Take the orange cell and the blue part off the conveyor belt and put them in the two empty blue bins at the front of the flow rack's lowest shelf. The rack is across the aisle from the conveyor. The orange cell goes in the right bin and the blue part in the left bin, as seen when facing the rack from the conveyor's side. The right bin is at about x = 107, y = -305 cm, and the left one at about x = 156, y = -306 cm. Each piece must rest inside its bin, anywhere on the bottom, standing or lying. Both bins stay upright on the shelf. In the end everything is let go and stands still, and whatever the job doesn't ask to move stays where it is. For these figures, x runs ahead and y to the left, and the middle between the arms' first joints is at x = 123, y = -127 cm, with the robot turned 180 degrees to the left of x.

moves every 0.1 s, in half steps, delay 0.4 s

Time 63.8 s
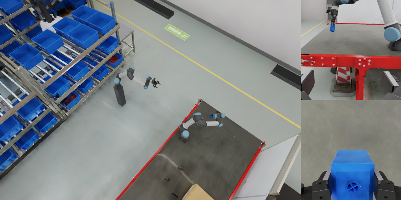C561 R792999609468586539586544474044 L553999744576516437437500423085

R267460596524486527490
R226454595528484534490
R264460577522486528490
R261460567524486530490
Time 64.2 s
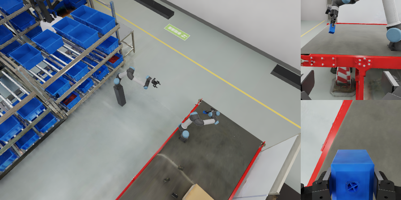C561 R759999628454576546581557488044 L553999744576516437437500423085

R310466548517490522490
R365476531512494516490
R415482519506496510490
R453488510505498506490
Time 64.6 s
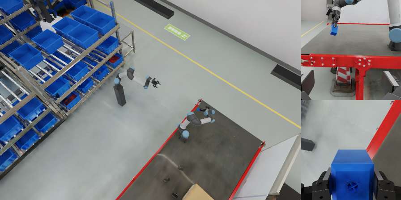C561 R734999637444566550575566497044 L553999744576516437437500423085

R476492506
R487494503
R491496502
R496496501
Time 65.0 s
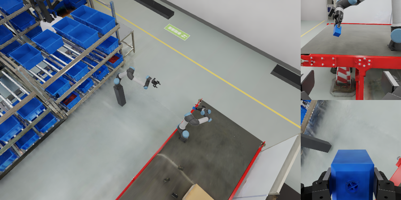C561 R719999640438559551570571502044 L553999744576516437437500423085

R497498500
hold
hold
hold
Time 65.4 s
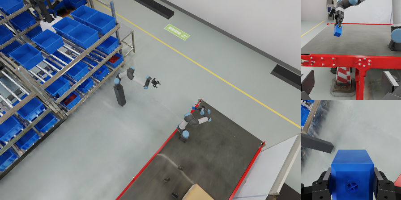C561 R717999641438558552570572503044 L553999744576516437437500423085

hold
R497498505
R484492525504498504490
R464482553509494510490
R438468590516492518490
R409456626521490527490
R378444658526488536490
R348434685528486544490
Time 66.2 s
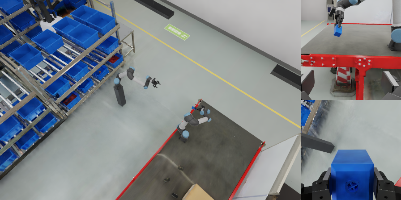C561 R716999642437557552569572504044 L553999744576516437437500423085

R320426704531486553490
R354442661524488543490
R332438670523490547490
R309436677522490552490
